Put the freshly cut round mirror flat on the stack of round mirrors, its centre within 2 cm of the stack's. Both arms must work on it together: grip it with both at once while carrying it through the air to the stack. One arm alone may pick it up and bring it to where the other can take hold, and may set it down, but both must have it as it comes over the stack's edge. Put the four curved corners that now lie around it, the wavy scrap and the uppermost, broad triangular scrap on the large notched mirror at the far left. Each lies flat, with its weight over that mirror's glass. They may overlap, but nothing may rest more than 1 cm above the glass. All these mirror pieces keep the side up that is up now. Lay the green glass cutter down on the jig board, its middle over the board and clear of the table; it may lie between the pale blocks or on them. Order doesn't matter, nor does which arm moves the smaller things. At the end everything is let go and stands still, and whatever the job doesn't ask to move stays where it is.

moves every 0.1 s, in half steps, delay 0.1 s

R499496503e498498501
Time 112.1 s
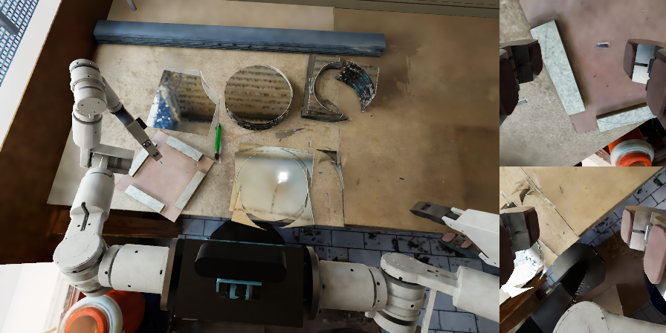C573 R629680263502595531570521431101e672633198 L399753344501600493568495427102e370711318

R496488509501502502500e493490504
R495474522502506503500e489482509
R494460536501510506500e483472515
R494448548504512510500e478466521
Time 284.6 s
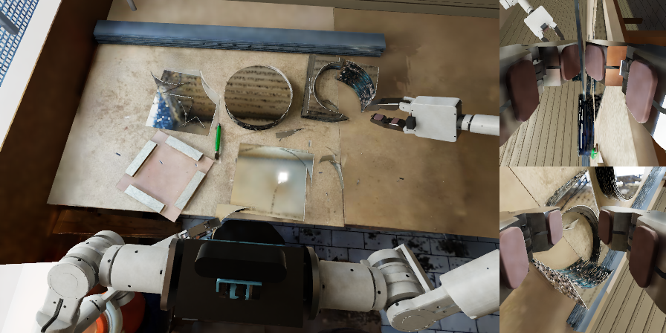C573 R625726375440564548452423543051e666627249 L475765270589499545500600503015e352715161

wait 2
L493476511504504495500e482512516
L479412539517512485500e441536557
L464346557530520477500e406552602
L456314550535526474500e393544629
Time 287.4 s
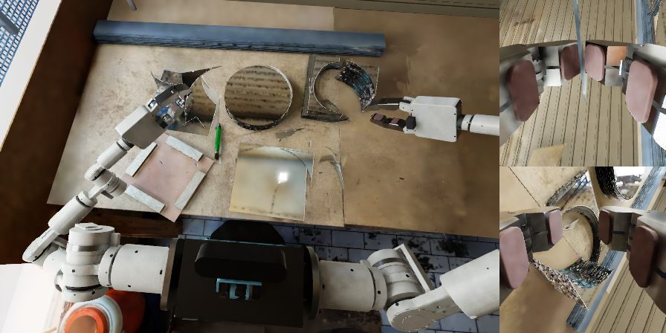C573 R625726375440564548452423543051e666627249 L446702386570486570510599510015e324738242

L435408589496478490500e495474561
L441422569499482494500e496474547
L455444549499486498500e495478534
L479462522500492496500e498488520
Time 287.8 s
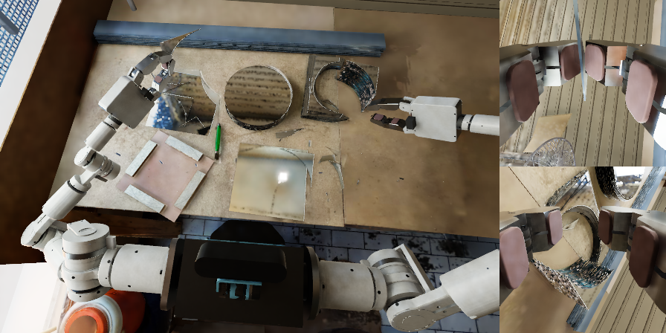C573 R625726375440564548452423543051e666627249 L432685405558486581514599508015e323733254

L493486507e499496505
hold
hold
hold
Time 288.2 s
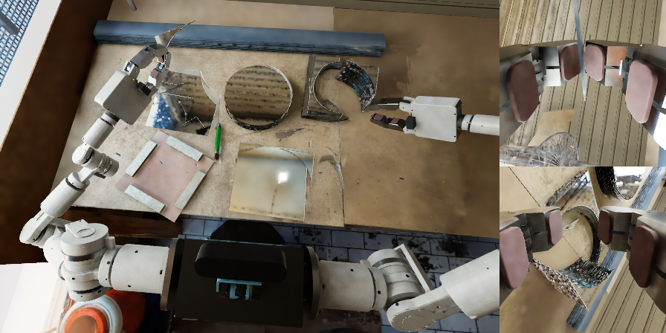C573 R625726375440564548452423543051e666627249 L431681406556484582515598509015e323731257

hold
L505504504497500499500e499496505
L516516514491500496500e505496520
L531530528486500492500e514500538
L551546537480498491500e523498556
L567564541474498492500e529492574
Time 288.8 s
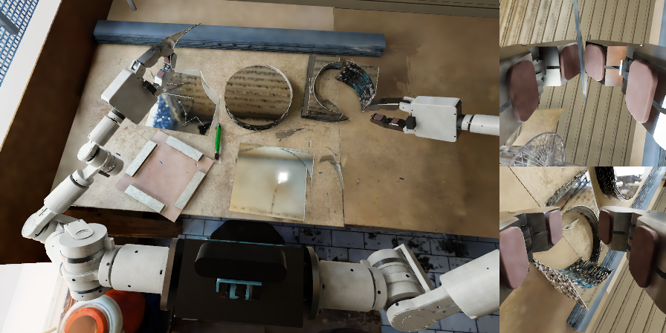C573 R625726375440564548452423543051e666627249 L435688411554490583519598499015e325730263

L583578540469500495500e536484586
L593592537467498499500e543474598
L594604527465496505500e548460602
L586612518465494512500e551444602
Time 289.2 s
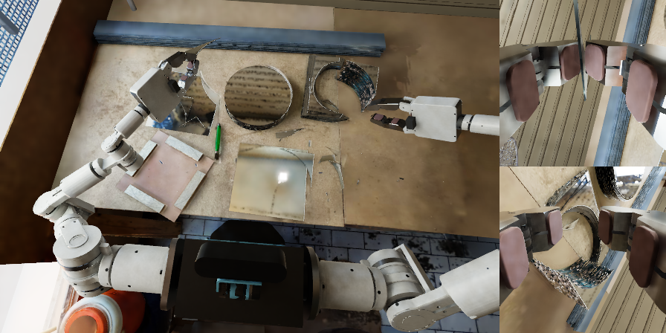C573 R625726375440564548452423543051e666627249 L452709420552511585521594475015e333726281

L567612510468490520500e556432599
L538608505473486526500e556422592
L504596502478484530500e555414579
L470580504483480534500e552410566
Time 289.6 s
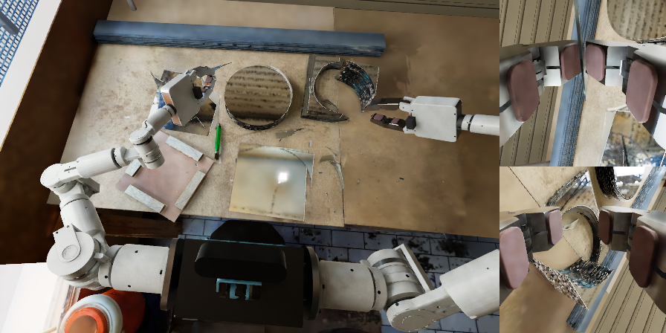C573 R625726375440564548452423543051e666627249 L462736422539539583511588454015e344712301

L448556506489478535500e552412555
L436532506494480532500e544420541
L433514506498482527500e534432529
L443504507499486522500e526448519
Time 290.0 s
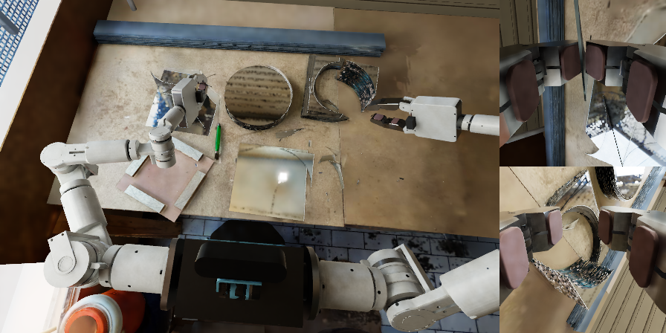C573 R625726375440564548452423543051e666627249 L450748422514553584497585447015e354695312

L467496504500492512500e515470509
L489496502e504490502
hold
hold
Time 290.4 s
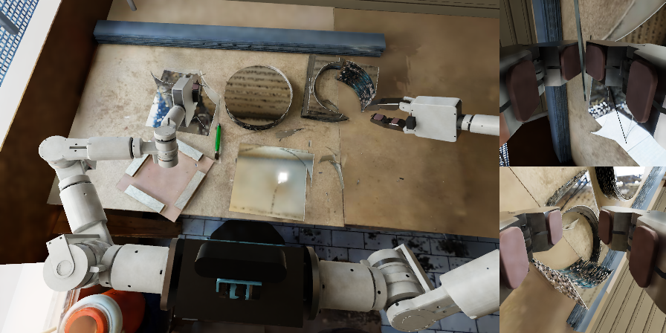C573 R625726375440564548452423543051e666627249 L443748423505554584494584446015e357690314

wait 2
L499536503e502522499
L498610504e502562496
L500632496e504570495
L499572491e502536496
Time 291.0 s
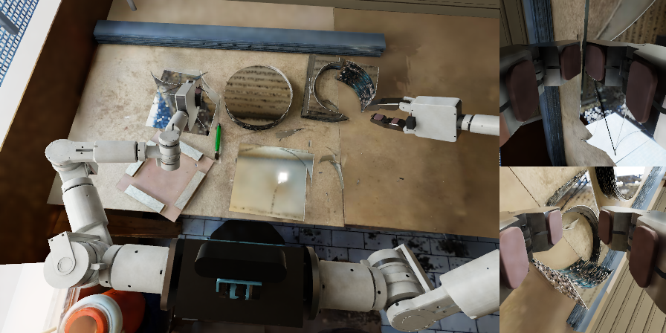C573 R625726375440564548452423543051e666627249 L444762423506554584494584447015e357695314

L500518496
hold
hold
hold
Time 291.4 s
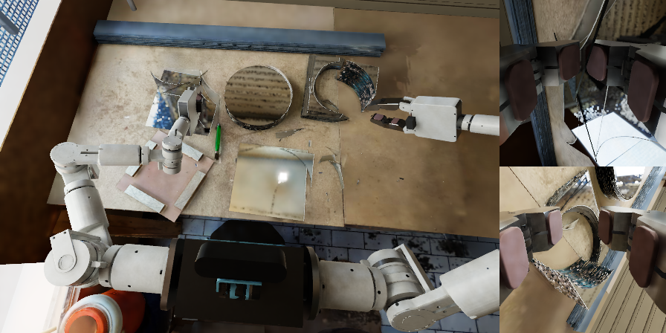C573 R625726375440564548452423543051e666627249 L443768422505555584493584446015e358699313

L500496500500500500516
L498494501500500500516
L498488501500500500525
L500482500500500500524e498514497
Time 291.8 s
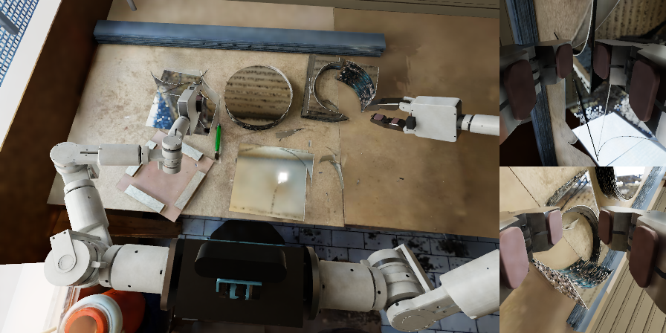C573 R625726375440564548452423543051e666627249 L443767423505554584494584446038e358699313

L500488488493500500505e501510497
L500502474484500500500
L500498474484500500500
L501494483488500500500
